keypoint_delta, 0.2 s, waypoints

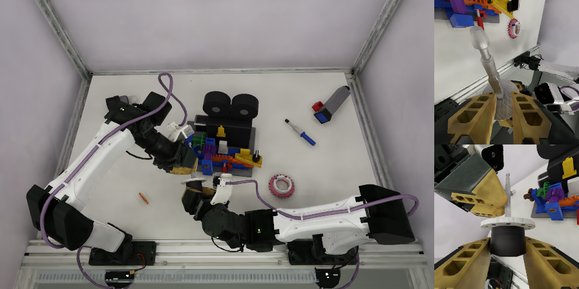R -75 750 285, -60 31 74, 68 69 26, 42. L -86 724 336, 65 72 -24, 72 -68 -12, 22. Camera 966, -2 87 49, 100 2 0

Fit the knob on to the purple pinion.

R500500500528529511472471489 L477479507501500498501500498
